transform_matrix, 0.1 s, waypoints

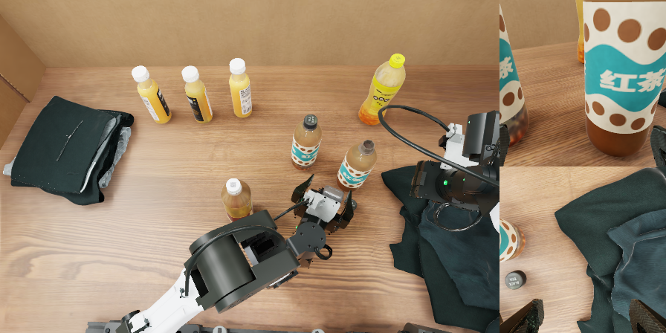R 299 -305 169, 38 -8 -92, -25 -97 -2, 59. L 338 -131 62, 90 -43 -8, -44 -90 -2, 91. Camera 49 8 752, 44 7 -89, 4 -100 -6
right matrix: 0.891 -0.245 0.383 0.299 -0.233 -0.969 -0.078 -0.305 0.390 -0.020 -0.921 0.169; gripper: 0.059
left matrix: 0.064 -0.436 0.897 0.338 -0.058 -0.899 -0.433 -0.131 0.996 -0.024 -0.083 0.062; gripper: 0.091

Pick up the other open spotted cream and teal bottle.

right matrix: 0.891 -0.247 0.381 0.299 -0.235 -0.969 -0.080 -0.305 0.389 -0.018 -0.921 0.169; gripper: 0.060
left matrix: 0.037 -0.489 0.871 0.349 -0.044 -0.872 -0.488 -0.170 0.998 -0.020 -0.053 0.065; gripper: 0.092
